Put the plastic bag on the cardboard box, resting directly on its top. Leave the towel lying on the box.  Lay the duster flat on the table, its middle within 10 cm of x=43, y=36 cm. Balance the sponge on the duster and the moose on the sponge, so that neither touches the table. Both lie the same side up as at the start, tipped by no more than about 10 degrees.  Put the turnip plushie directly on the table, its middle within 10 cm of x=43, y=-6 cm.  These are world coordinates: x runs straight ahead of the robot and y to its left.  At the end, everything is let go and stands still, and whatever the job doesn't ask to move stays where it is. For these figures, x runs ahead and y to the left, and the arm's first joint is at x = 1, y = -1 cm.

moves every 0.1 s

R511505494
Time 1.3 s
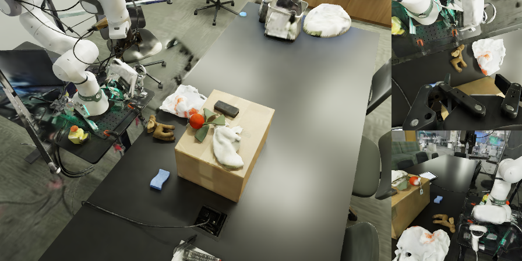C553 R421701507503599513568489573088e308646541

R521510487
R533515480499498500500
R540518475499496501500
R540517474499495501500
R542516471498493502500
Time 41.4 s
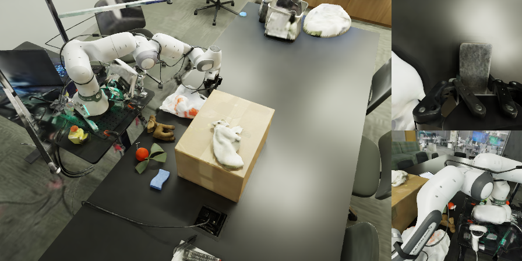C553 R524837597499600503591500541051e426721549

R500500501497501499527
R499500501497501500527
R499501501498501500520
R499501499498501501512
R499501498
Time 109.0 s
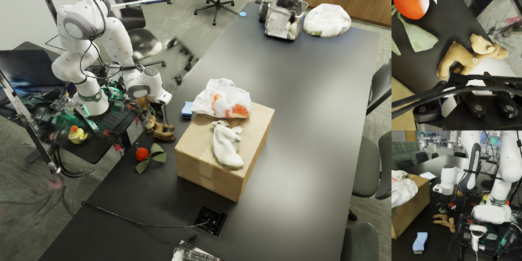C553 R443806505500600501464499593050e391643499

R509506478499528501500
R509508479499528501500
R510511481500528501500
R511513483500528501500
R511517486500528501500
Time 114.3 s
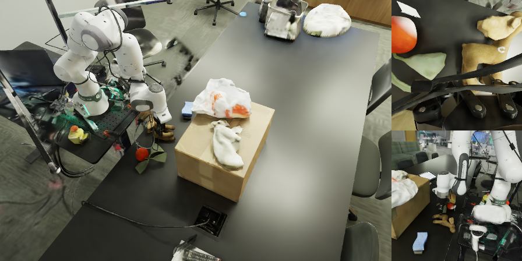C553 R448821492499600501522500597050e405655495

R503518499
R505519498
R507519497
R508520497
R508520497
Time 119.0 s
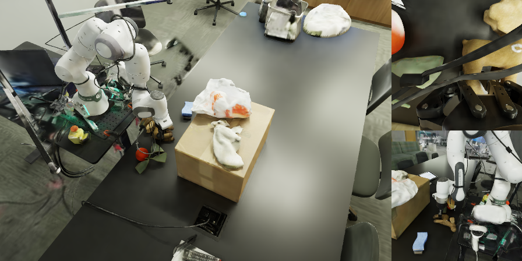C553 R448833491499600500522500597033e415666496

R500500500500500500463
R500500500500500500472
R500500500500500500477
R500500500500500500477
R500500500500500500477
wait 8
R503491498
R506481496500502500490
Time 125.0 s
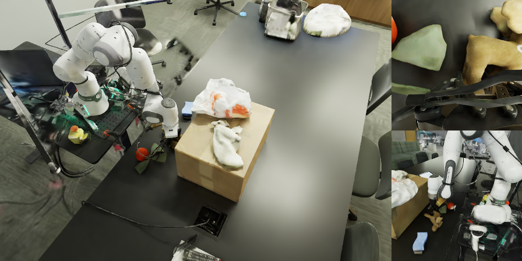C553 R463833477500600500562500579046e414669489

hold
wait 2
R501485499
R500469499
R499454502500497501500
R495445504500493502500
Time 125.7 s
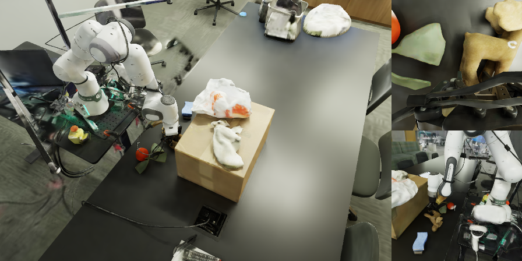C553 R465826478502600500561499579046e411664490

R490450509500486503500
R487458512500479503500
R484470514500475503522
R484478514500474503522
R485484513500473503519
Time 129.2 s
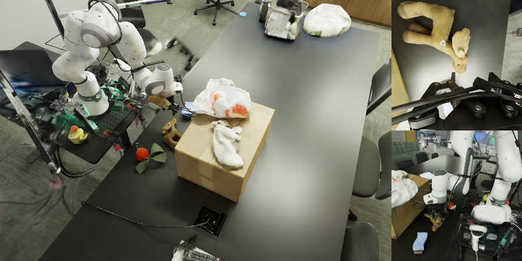C553 R457811521500600501415500552068e402651498

R511506496
R510506497
R507505498
R503503499
hold
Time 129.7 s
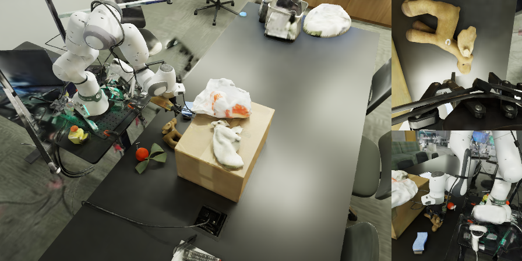C553 R460813520500600500415500552068e404653498

hold
R498499499
R498498499
R499498499
R499498500
R499498500
R499498500
R499498500
R499498500
R499498500
R499498500
R499498500
R499498500
R498498500
R498499500
R498499500
hold
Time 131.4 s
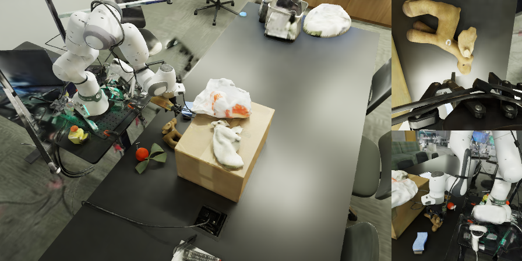C553 R460813520500600499414500551068e404653498

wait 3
R502511500500502500500
R503522499500504500500
R505534499500506500500
R508542502501506499500
R511539505502504498500
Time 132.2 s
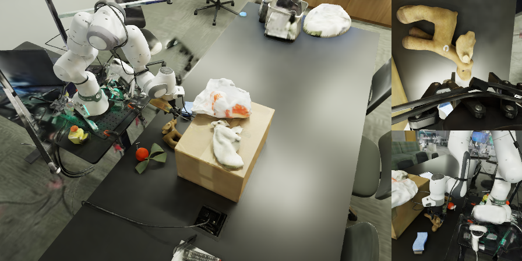C553 R458818518498600498417500555068e407655500

R511538505502502498500
R511535505502501498500
R510533504
R509530504
R508526504
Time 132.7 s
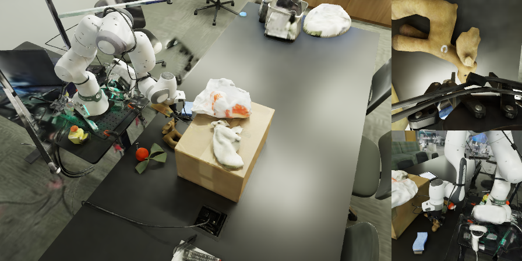C553 R459825519498600498417499556068e413661501

R508523504
R508522504
R507522503
R507522503
R506522503
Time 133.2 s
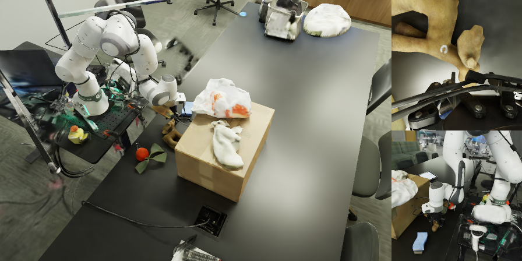C553 R459830519498600498417499556068e416665502

R506519504
R506516504
R506514504
R505512503
R505512503
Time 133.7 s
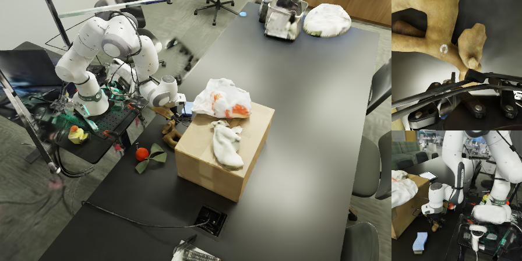C553 R460831519498600498417499556068e417667502

R504512503
R503511503
R503509502
R502505501
R502501500
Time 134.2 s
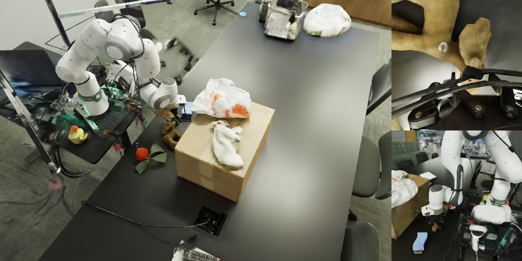C553 R461834520499600500417500556068e419670502

hold
R500497500
R499497500
R499497500
R499497500
R499497500
R499497500
R499497500
R499497500
R498498500
R498498500
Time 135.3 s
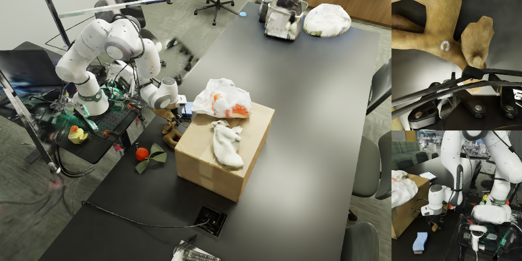C553 R461834520500600500417500556068e419670502

R497499500
R497499500
R497499500
hold
hold
hold
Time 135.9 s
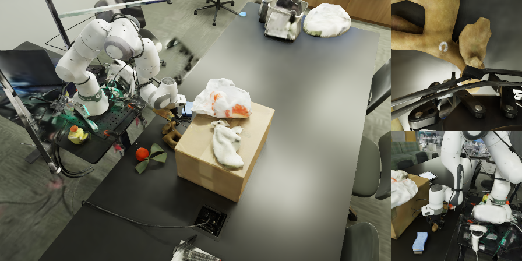C553 R461834520500600500417500556068e419669502

hold
hold
R500500500500500500460
R500500500500500500460
R500501500500500500460
R500501500500500500460
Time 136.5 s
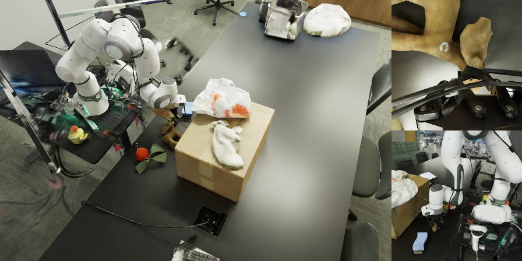C553 R461834520500600500417500556042e419669502

R500500500500500500460
R500500500500500500463
R500501500500500500467
R500501500500500500467
R500501500500500500467
R500501500
R500501500
R500501500
R500501500
R500501500
hold
R500501499
R500500499
R500489500
R500478500
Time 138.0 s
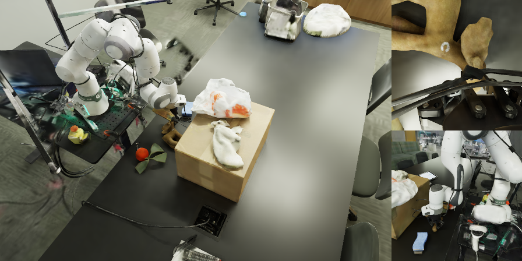C553 R461833520500600500417500556034e418668502

R500465509500497500490
R498454517500494501490
R495448529499487501490
R492446538499481501490
R491453542499479502490
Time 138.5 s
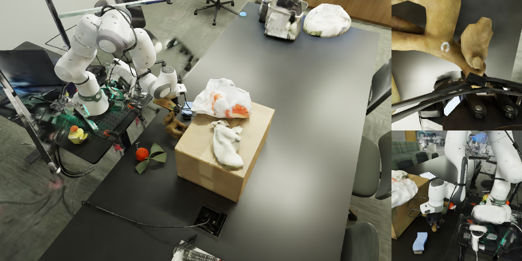C553 R461820531501600501411501546034e412660503

R491460541498480502490
R492468534499482502490
R497476534499482502490
R502481536499482501490
R505484535499483501490
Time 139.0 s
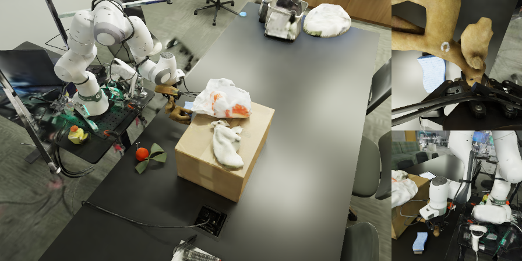C553 R459811546501600500403501524034e407654507

R512488537499483501490
R519491540499483501490
R522494538500484501490
R523502538500487501490
R522509535501489502490
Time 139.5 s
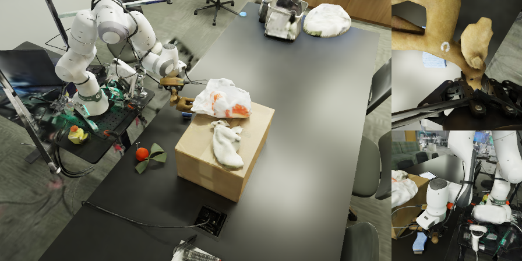C553 R463808559502600498400502505034e408654511

R518512528501493502490
R515517520501495502490
R513520513501497502490
R512520507501497502490
R511518504
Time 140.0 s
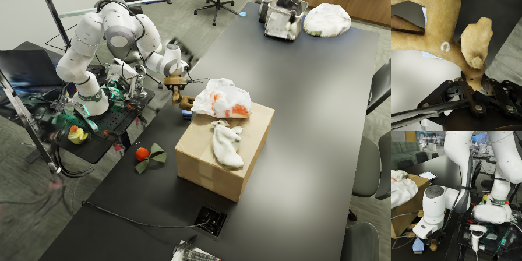C553 R465813565500600499400500501034e413660514

R511516503
R511514503
R510513503
R510512504
R510512504
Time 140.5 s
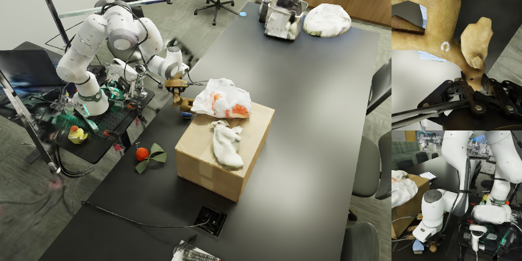C553 R465818565499600499400499500034e416663514

R510510504
R510507505
R510505505
R510503505
R509502505
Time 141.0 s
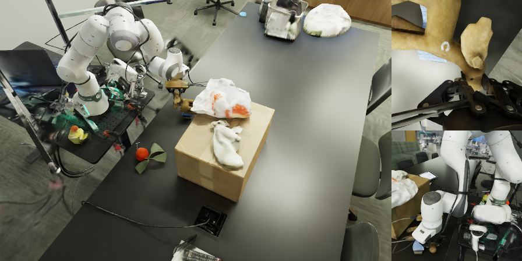C553 R465819565499600498400499499034e417664514

R508502505
R505502504
R502502502
hold
hold
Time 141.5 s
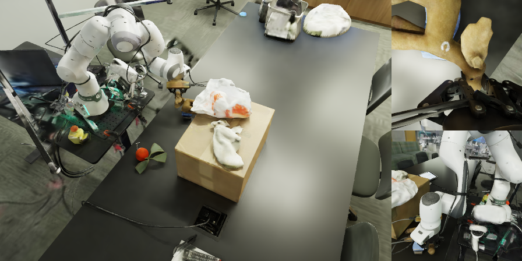C553 R467820566499600500400499499034e418666514

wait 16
R500502499
R500505499
R500505500500500500540
R500504501500500500540
R499504502500500500540
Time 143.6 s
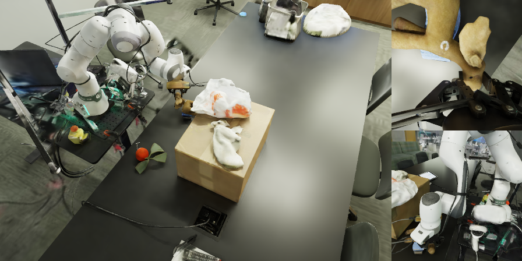C553 R467821566499600500400499499046e418666514

R499504502500500500538
R500504502500500500529
R500503501500501500521
R500503501500501500512
R500503501
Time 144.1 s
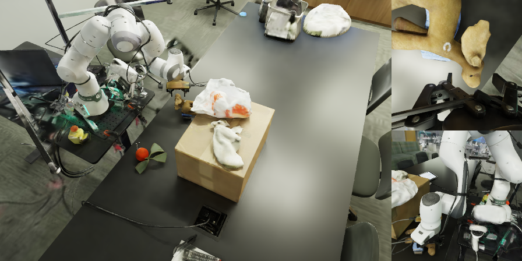C553 R467821566500600499400500499080e418666515

R500503502
R500502502
R500502502
hold
hold
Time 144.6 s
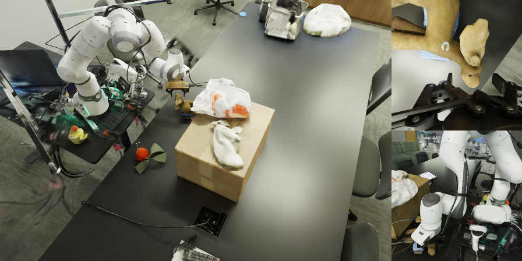C553 R467821566499600499400499499080e418666515

R502500500
R502500500
R502486500
R501473500
R500451500
R498432497
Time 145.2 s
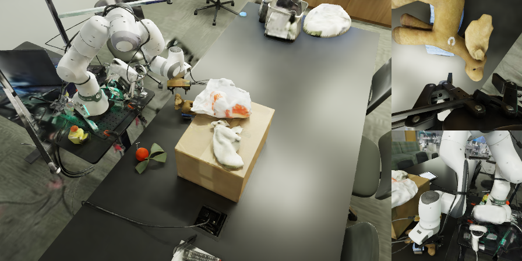C553 R470816569501600502400501501080e416664514

R492422492
R487420488497498502500
R483442486496498502500
R480465485496498503500
R480484486496498503500
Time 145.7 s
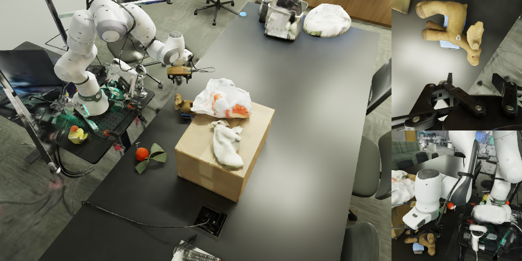C553 R472795569503600502400503501080e405651511

R481494489497498504500
R484496491498498504500
R486495491498499503500
R490494493
R494494495
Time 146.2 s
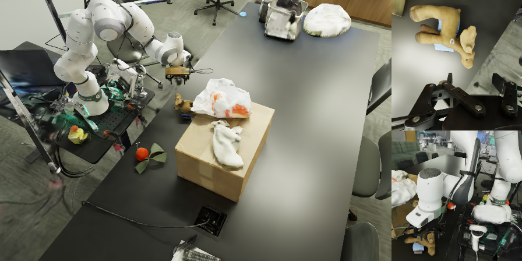C553 R468795566500600500400500500080e403650511

R496495497
R499497499
hold
hold
R501501501
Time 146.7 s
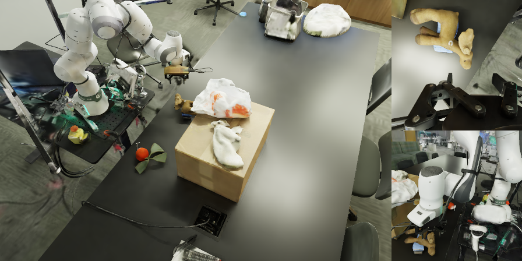C553 R467794566500600499400500499080e402648512

R501502501
R501502501
R501502502
R501502502
R501502502
R501502502
R501502502
R501502502
R501501502
R502501501
R502501501
R502500501
R503500501
R503500501
R502500501
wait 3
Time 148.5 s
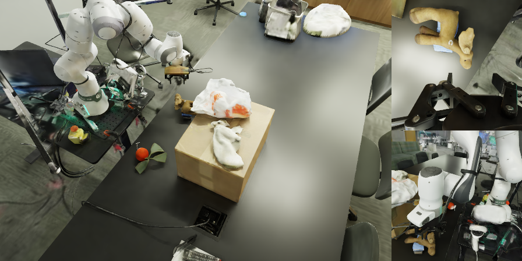C553 R467794566500600499400500500080e402649511

hold
hold
hold
hold
hold
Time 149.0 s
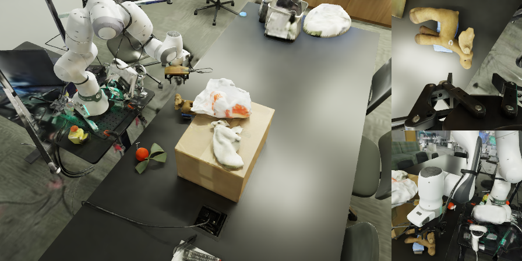C553 R467794566500600499400500500080e402649511

hold
hold
hold
hold
hold
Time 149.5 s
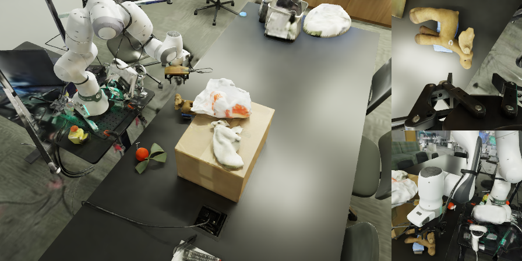C553 R467794566500600499400500500080e402649511

done
